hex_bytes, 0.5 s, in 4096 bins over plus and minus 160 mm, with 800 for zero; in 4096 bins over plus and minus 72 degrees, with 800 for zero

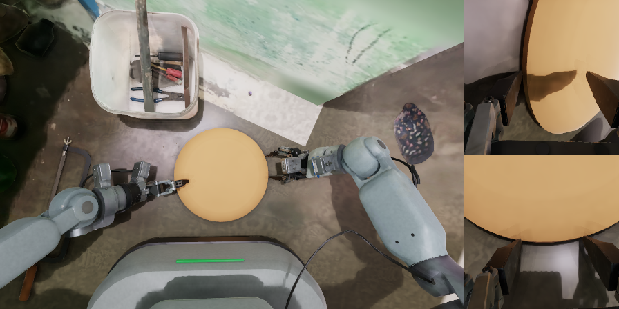R 182 862 -44, -62 78 -11, -16 1 99, 64. L -94 848 -89, 71 70 12, 69 -72 12, 64. Camera 879, 8 100 -1, 100 -8 0

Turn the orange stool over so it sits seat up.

80B80181B8008008006117FF82B8038018018005F1
